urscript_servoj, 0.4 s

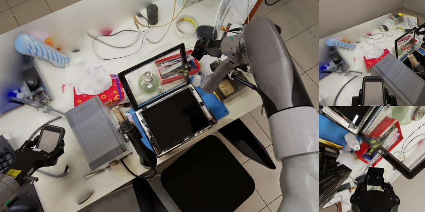R joints 87 51 -105 -34 -29 -51 19, 615 -480 115, 50 19 -85, 53 71 47, 36. L joints -54 42 55 -120 -116 50 62, 446 55 193, 56 -37 -74, -48 -87 7, 61. Camera 325 -200 756, 22 -11 -97, -32 -95 3
servoj([1.5171, 0.8898, -1.8321, -0.5921, -0.5026, -0.8931, 0.3289]) # right
rq_move(123) # right
servoj([-0.9366, 0.7320, 0.9679, -2.0880, -2.0304, 0.8647, 1.0850]) # left
rq_move(31) # left

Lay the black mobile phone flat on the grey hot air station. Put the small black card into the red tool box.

servoj([1.4803, 0.8566, -1.7747, -0.5855, -0.2902, -0.7693, 0.5211]) # right
rq_move(183) # right
servoj([-1.0044, 0.6953, 1.0073, -2.0796, -2.0771, 0.8410, 1.1264]) # left
rq_move(90) # left
